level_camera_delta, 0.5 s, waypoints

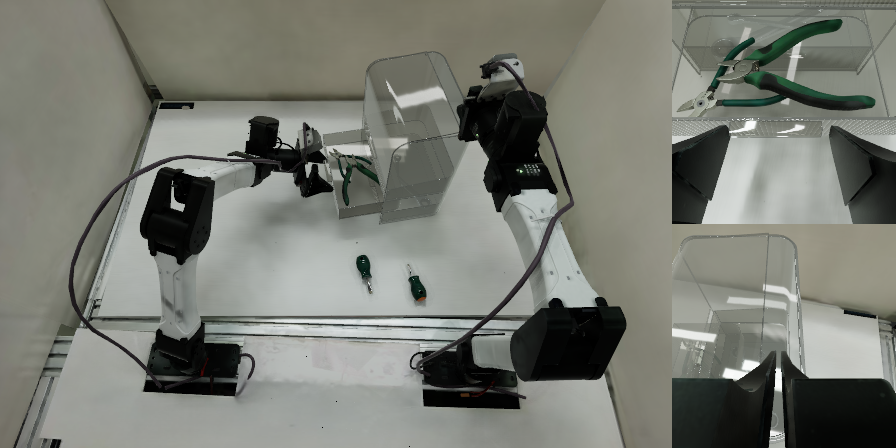R 248 569 570, -17 17 97, 98 -1 18, 4. L -32 812 590, 94 32 15, 17 -2 -99, 87. Camera 913, -1 88 47, 100 1 0

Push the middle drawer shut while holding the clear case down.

R500510498496500500499 L589505521500497500501
